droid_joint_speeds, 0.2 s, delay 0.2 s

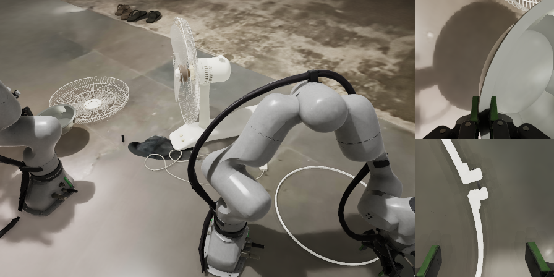R joints -36 31 -43 -131 42 148 -55, 60 -911 15, 0 0 -100, -82 -57 0, 90. L joints 22 -16 48 -156 -20 124 52, 205 644 136, 31 -46 -83, 41 -72 56, 13. Camera -518 -479 1008, 70 22 -68, 31 -95 0

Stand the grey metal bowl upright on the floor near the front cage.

[0.00, 0.00, 0.00, 0.00, 0.00, 0.00, 0.00, 0.00, 0.14, 0.21, -0.08, 0.12, -0.14, -0.07, 0.17, 1.00]
